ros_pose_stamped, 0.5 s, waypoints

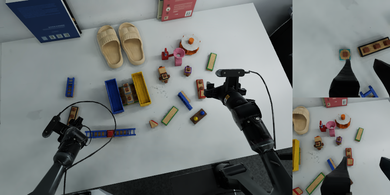R 330 -309 216, 67 -12 -74, -17 -99 1, 67. L 295 309 68, 32 38 -87, 76 -65 0, 51. Camera 118 13 930, 29 -6 -96, -19 -98 0
right_pose: {position: {x: 0.3304, y: -0.3093, z: 0.2164}, orientation: {x: 0.929, y: -0.079, z: 0.361, w: 0.034}}
right_gripper: {position: 0.0673}
left_pose: {position: {x: 0.2948, y: 0.3093, z: 0.0677}, orientation: {x: -0.877, y: -0.407, z: -0.232, w: 0.107}}
left_gripper: {position: 0.0509}

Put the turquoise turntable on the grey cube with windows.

right_pose: {position: {x: 0.3302, y: -0.3094, z: 0.2166}, orientation: {x: 0.930, y: -0.074, z: 0.358, w: 0.034}}
right_gripper: {position: 0.0680}
left_pose: {position: {x: 0.2787, y: 0.3255, z: 0.0600}, orientation: {x: -0.869, y: -0.424, z: -0.231, w: 0.109}}
left_gripper: {position: 0.0519}
